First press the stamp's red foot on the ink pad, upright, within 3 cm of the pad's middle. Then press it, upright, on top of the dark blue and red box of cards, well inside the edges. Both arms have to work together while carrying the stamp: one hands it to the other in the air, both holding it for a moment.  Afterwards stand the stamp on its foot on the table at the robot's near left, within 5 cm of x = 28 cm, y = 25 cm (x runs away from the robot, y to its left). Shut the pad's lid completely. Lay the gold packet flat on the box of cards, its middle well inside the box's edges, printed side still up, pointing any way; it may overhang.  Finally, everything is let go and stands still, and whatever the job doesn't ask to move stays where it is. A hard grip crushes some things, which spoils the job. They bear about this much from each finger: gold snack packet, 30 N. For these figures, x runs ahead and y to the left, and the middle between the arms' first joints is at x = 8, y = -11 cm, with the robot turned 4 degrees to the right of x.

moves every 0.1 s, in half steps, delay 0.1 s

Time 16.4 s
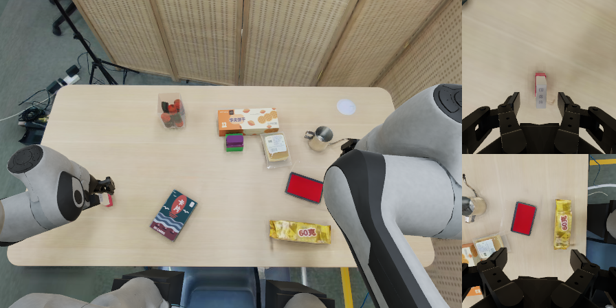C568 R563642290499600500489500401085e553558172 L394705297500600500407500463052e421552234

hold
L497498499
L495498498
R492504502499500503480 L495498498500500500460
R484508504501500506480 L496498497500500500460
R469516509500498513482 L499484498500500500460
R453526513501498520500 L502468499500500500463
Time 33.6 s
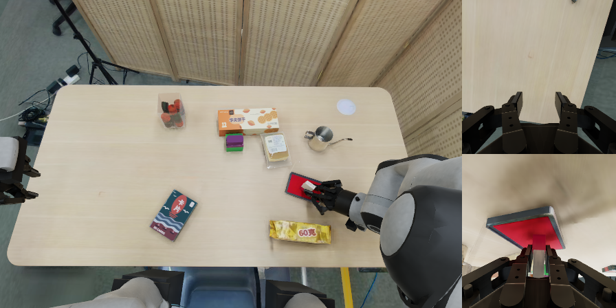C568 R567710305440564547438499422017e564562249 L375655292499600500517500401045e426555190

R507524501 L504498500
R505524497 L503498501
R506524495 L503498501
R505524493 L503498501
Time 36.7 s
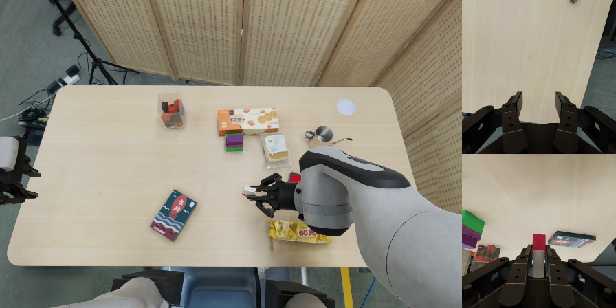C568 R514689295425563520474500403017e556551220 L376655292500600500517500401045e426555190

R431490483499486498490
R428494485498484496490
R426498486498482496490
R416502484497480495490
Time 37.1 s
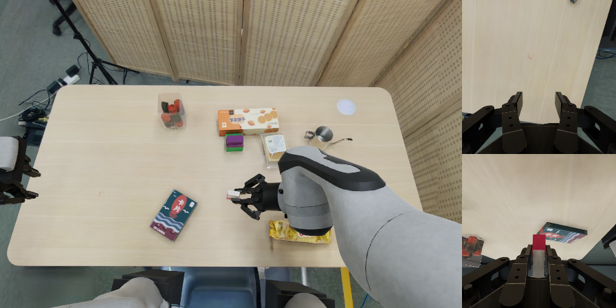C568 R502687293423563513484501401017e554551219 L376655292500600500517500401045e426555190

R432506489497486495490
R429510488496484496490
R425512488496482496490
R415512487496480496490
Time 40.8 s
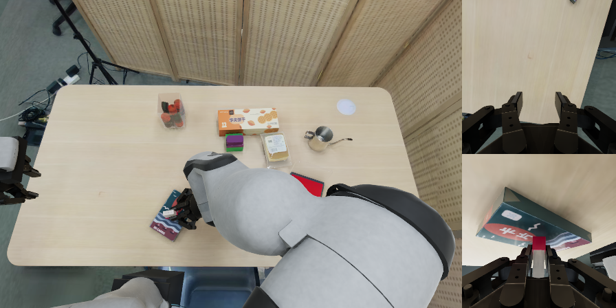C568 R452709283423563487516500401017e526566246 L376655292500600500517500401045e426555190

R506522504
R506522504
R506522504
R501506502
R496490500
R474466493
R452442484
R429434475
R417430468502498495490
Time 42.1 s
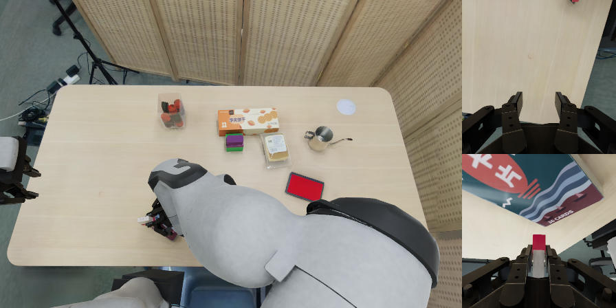C568 R434701276424563484520500402017e522565241 L376655292500600500517500401045e426555190

R441478485
R438494484502498495490
R432508485502498495490
R420516479500496496490
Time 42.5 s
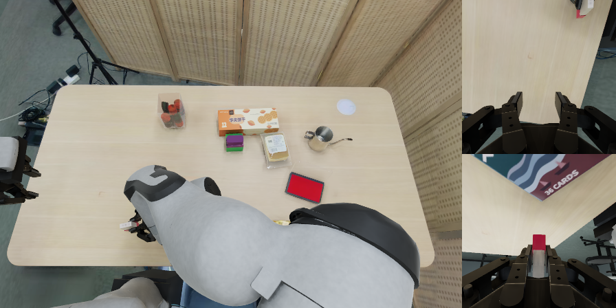C568 R423698271424563482523500403017e519566239 L376655292500600500517500401045e426555190

R435514486
R434524488
R437530491
R438530493
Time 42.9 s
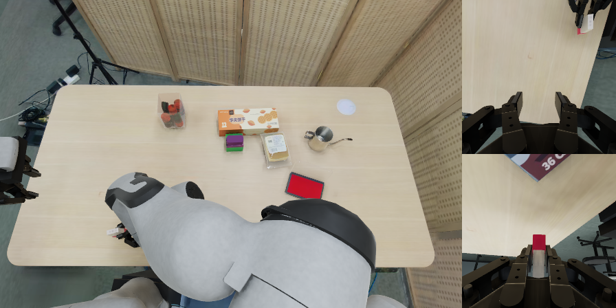C568 R414701268425563479526499403017e514570241 L376655292500600500517500401045e426555190

R453522496
R462522499
R470520504
R476520505505502497490
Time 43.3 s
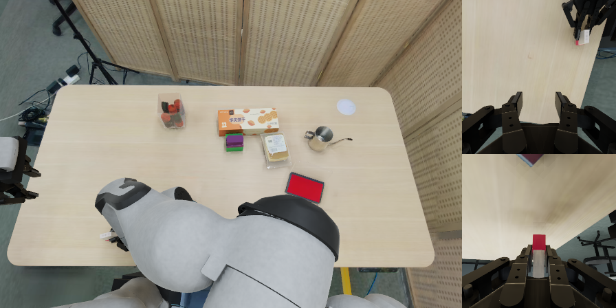C568 R407707265425563479525497403017e508576243 L376655292500600500517500401045e426555190

R478516504506500499490
R485508505506500499490
R487506506506500499490
R493504508505500497490
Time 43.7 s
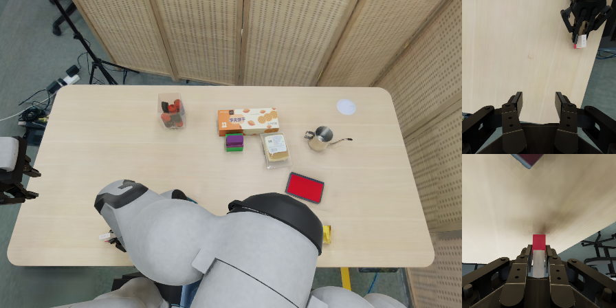C568 R405711265425563479525497403017e506579244 L376655292500600500517500401045e426555190

R493504508505500497490
R495504507506500499490
R495504507506500499490
R495504507506500499490
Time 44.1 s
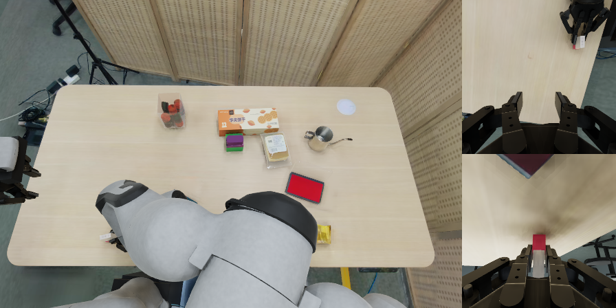C568 R405713265425563479525497403017e505580245 L376655292500600500517500401045e426555190

R496504506505500497490
R498504505505500497490
R498504505505500497490
R500504504505500497490
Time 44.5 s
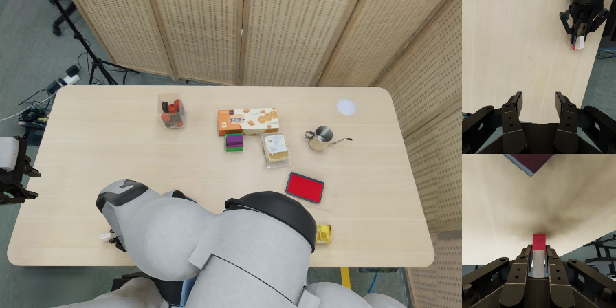C568 R405713265425563480525498403017e504580245 L376655292500600500517500401045e426555190

R500504504505500497490
R500504504504500496490
R500504504504498496490
R500504504504498496490
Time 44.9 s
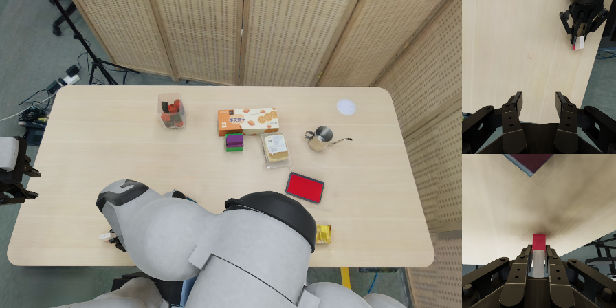C568 R405713265425563480524498403017e504580245 L376655292500600500517500401045e426555190

R500504504504498496490
R500504504504498496490
R500504504504498496490
R500504504504498496490
R502504504
R502504504
R504504504
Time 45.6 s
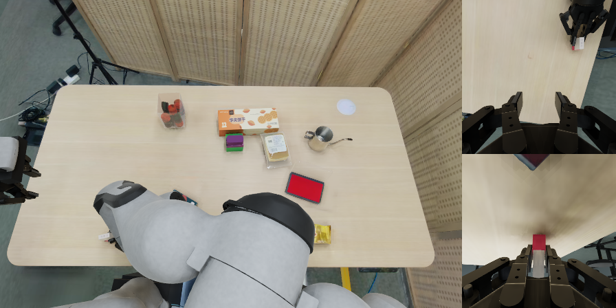C568 R404713265425564481524499403017e504580245 L376655292500600500517500401045e426555190

R504504504
R504504504
R503500501500500500490
R502496499
R502496499498500501540
R502496499498500501540
R502496499498500501540
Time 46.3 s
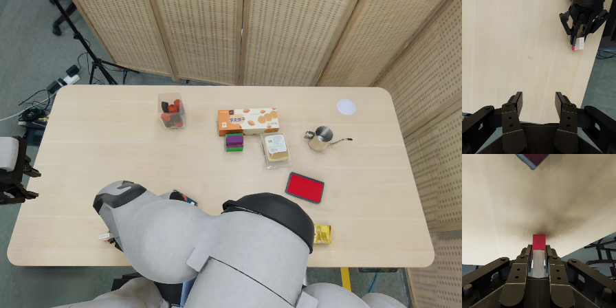C568 R404713265425564481524499403022e504580245 L376655292500600500517500401045e426555190

R500494500498500501533
R498490501499500503522
R496486502499500503510
R496486500
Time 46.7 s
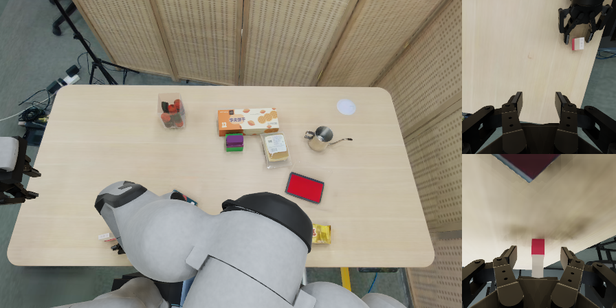C568 R405714265426564481524499403060e504581245 L376655292500600500517500401045e426555190

R496486500
R497486499
R497486499
R497486499
R497486499
R497486499
R505476502
R515464504
R538442508
R557420512
R586394515
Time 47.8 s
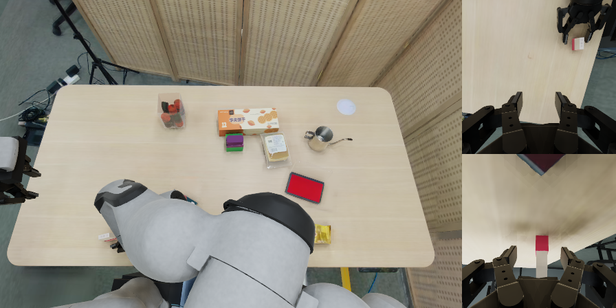C568 R405711268425564481524500403060e506578244 L376655292500600500517500401045e426555190

R606376516
R623366519
R602396507
R608396506
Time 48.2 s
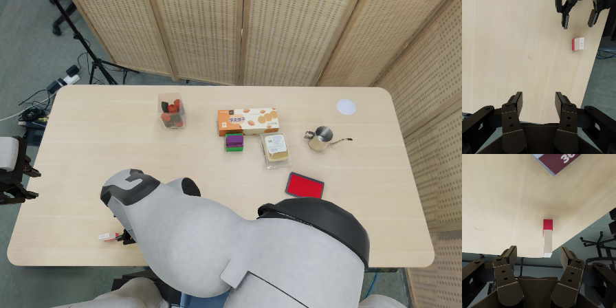C568 R416696273425563482524500403060e516568240 L376655292500600500517500401045e426555190

R606418501498500496500
R609428504496502493500
R609434508496504493500
R613448511496506488460
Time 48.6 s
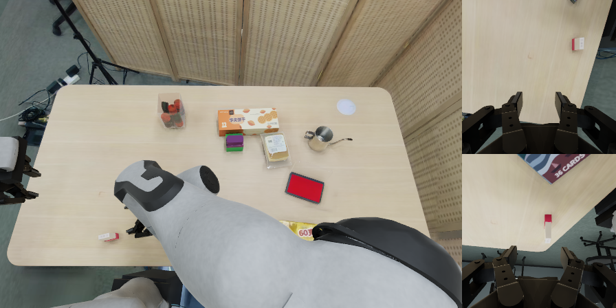C568 R428686277426565483523500403060e526560233 L376655292500600500517500401045e426555190

R616460513496508487460
R619470514496508484460
R593478503496506488460
R593482503496508488471
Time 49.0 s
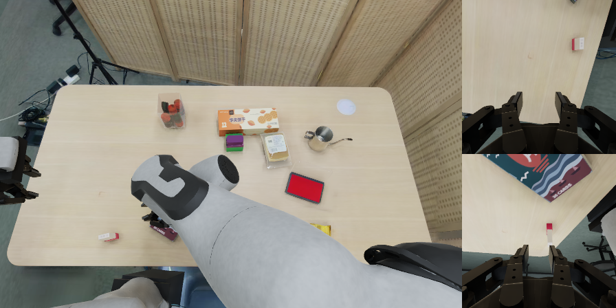C568 R440683281430570485519498402023e533556229 L376655292500600500517500401045e426555190

R597486505497508486483
R606490512497510481500
R592488510497510486500
R596486513499510485500
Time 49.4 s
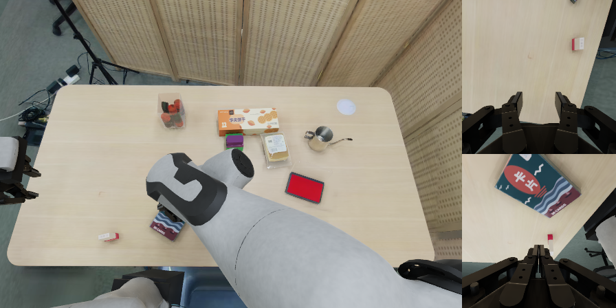C568 R453683285435575487514495401002e538554226 L376655292500600500517500401045e426555190

R600488513500512482500
R608488515499512480499
R592488510501512484499
R595488511501512484499
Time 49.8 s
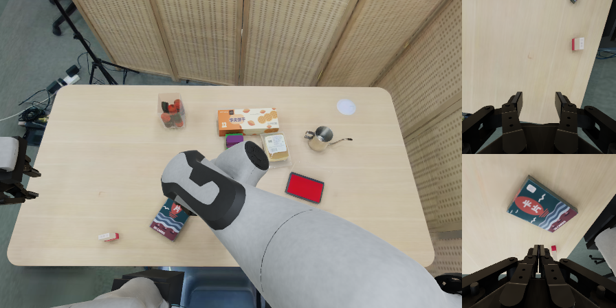C568 R464682290441580489509493401002e542553224 L376655292500600500517500401045e426555190

R599490511500512482499
R608490515501514479499
R592490510501512484499
R593490512501512484499
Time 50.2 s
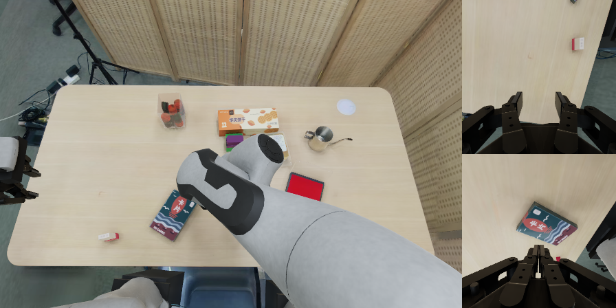C568 R475682293446584491505492400002e545552222 L376655292500600500517500401045e426555190

R597490512502512481499
R606492514501514479499
R588490510501512484499
R589490509501512484499
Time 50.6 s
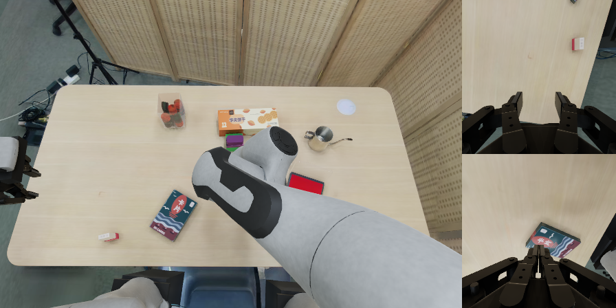C568 R486683298454588493499492400002e548551220 L376655292500600500517500401045e426555190

R594490509501512484499
R602490512502512481499
R586490506501510484499
R589490507501512484499
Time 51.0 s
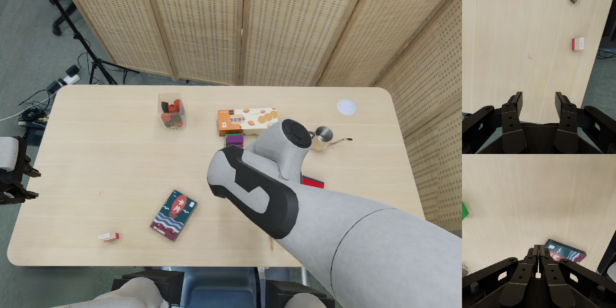C568 R498683302461592496493493400002e550551219 L376655292500600500517500401045e426555190

R590490506499512485499
R600490508500514482499
R584490503499512485499
R587490504499512485499
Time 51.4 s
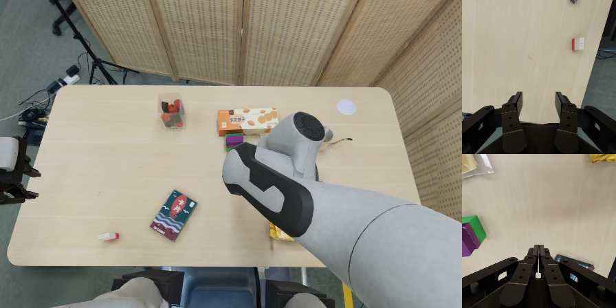C568 R510683307469595498487494401002e552551219 L376655292500600500517500401045e426555190

R588488505498512483499
R596488508497512481499
R579486505497510486499
R579486510497510486499
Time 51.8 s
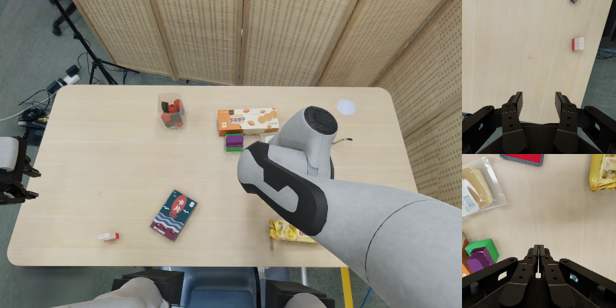C568 R522683310477597499482495402002e553551219 L376655292500600500517500401045e426555190

R583486514499512485499
R592488519500512482499
R577490515499510485499
R580492516497512486499
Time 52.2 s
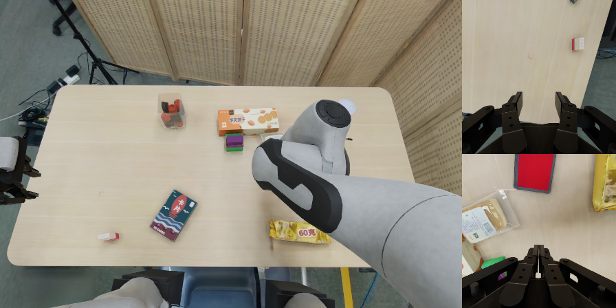C568 R534682313485599501477497403002e554551219 L376655292500600500517500401045e426555190

R581496520496512484499
R590498524497512481499
R575502521496510484499
R576512522496508487499
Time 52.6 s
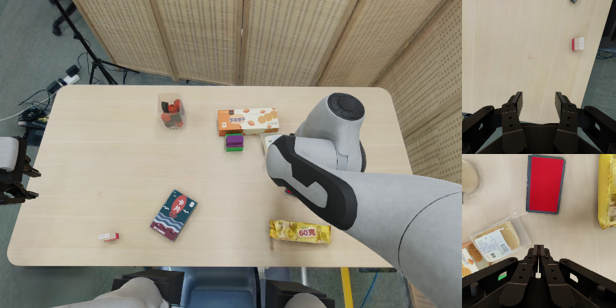C568 R546681317492600502472499404002e555551220 L376655292500600500517500401045e426555190

R580522525495508489499
R589528530496508488499
R575526525496506491499
R571528525496504493499
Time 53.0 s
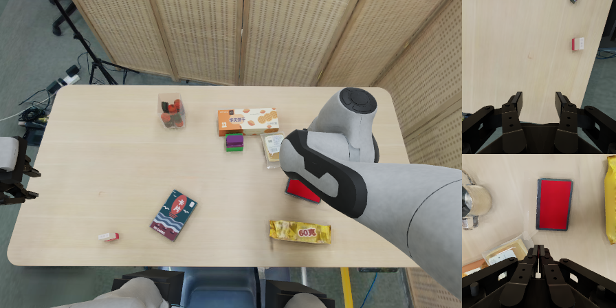C568 R557682320497600501468500405002e556552223 L376655292500600500517500401045e426555190

R562528525
R559528524
R554526522
R548524521
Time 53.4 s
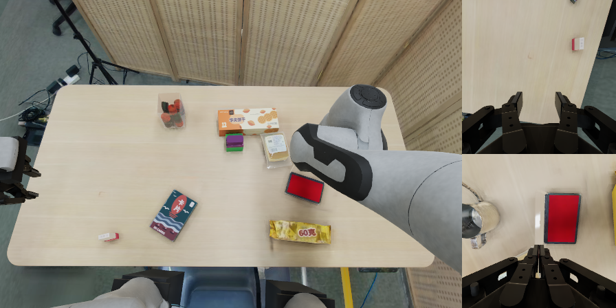C568 R565685323499600499466499406002e557553229 L376655292500600500517500401045e426555190

R534518514
R527516513
R523514511
R523514511
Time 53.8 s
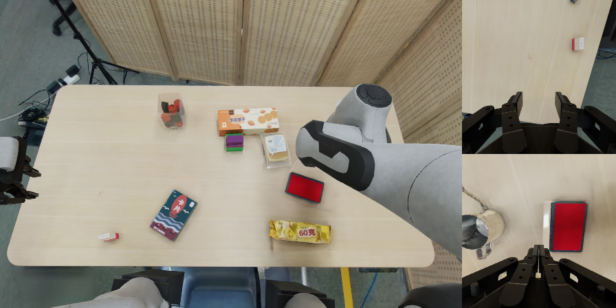C568 R570688325499600499466499406002e558554232 L376655292500600500517500401045e426555190

R526514512
R528514511
R528514511
R522512509
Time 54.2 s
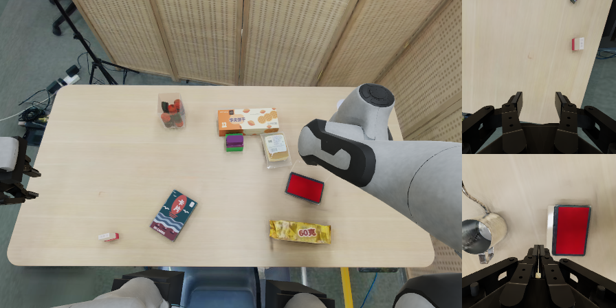C568 R572689325500600499466499406002e558554234 L376655292500600500517500401045e426555190

R515510508
R510508506
R507508505
R504506504
